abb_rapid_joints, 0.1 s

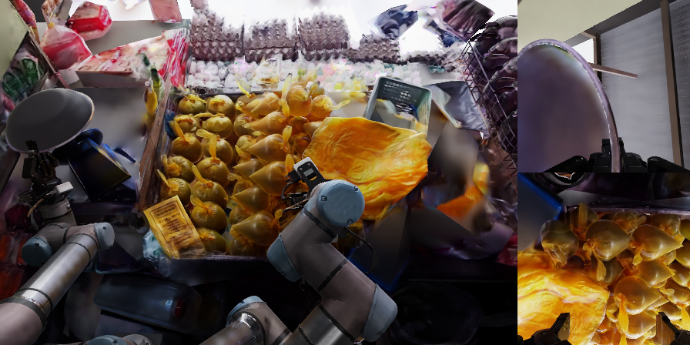R joints 45 -126 111 -95 -70 -42, 381 -308 316, 48 2 -88, -3 100 1, 88. L joints 100 -89 131 -91 91 -95, 516 477 369, 65 10 76, -76 -5 65, 8. Camera 3 -206 1075, 51 6 -86, 3 -100 -5
T_ROB_R: MoveAbsJ [45.3,-125.6,110.7,-94.9,-69.7,-41.7], vmax, fine, tool0;
T_ROB_R: g_MoveTo 87.6;
T_ROB_L: MoveAbsJ [100.4,-89.3,131.1,-91.2,90.6,-94.5], vmax, fine, tool0;
T_ROB_L: g_MoveTo 7.9;

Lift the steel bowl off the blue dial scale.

T_ROB_L: MoveAbsJ [95.1,-93.3,130.6,-89.6,79.9,-100.2], vmax, fine, tool0;
T_ROB_L: g_MoveTo 0.0;
